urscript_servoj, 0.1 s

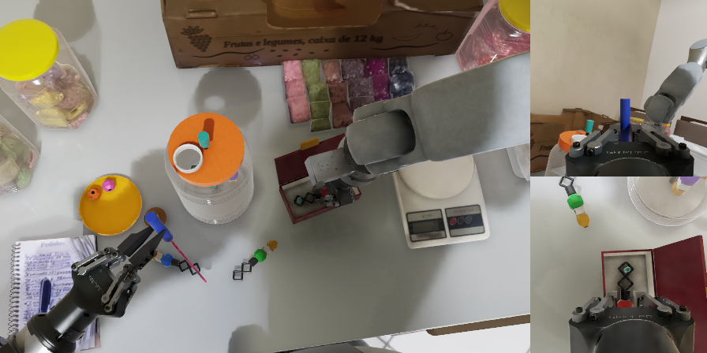R joints 39 61 -113 111 60 -28 -14, 369 -94 24, 6 21 -98, 98 15 10, 22. L joints -29 31 116 -127 -67 -33 40, 282 168 292, 58 -80 11, -81 -56 20, 14. Camera 100 53 980, 32 -6 -95, -17 -99 0
servoj([0.6789, 1.0733, -1.9741, 1.9290, 1.0402, -0.4952, -0.2392]) # right
rq_move(199) # right
servoj([-0.5138, 0.5336, 2.0214, -2.2094, -1.1662, -0.5679, 0.7020]) # left
rq_move(221) # left

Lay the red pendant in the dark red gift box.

servoj([0.6807, 1.0716, -1.9751, 1.9257, 1.0404, -0.4939, -0.2424]) # right
rq_move(198) # right
rq_move(255) # left
